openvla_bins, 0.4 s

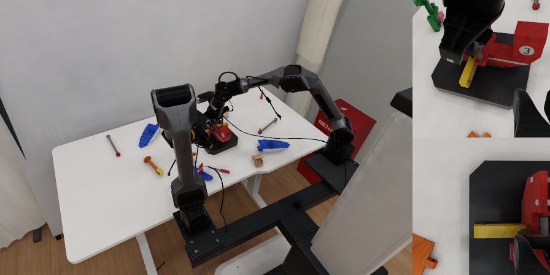R 23 -70 1146, -17 48 86, 86 -35 37, 19. L -4 -12 1013, 46 -5 89, 74 58 -35, 20. Camera 840, 0 -73 -68

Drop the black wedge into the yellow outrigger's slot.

128 130 130 128 128 128 14 128 128 128 128 128 128 52
